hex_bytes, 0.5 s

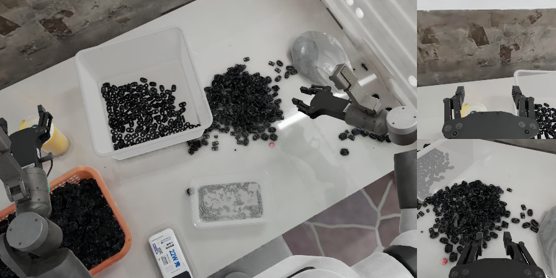R 238 893 380, -68 52 51, 60 1 80, 32. L -378 716 259, -34 25 91, 94 -1 35, 72. Camera 1016, 0 96 28, 100 0 0

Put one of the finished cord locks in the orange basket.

5457F45959554CD661915800800800800800800000
